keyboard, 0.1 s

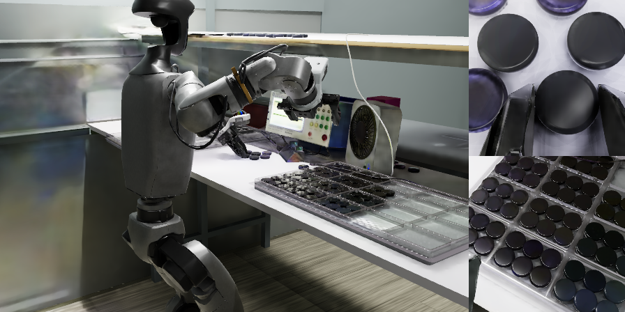R 166 182 991, 35 61 71, 89 2 -46, 82. L 31 379 1480, 65 75 -14, -18 -2 -98, 31. Camera 390, 0 25 97, 100 0 0

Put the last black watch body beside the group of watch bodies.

L> a1 r8 z7
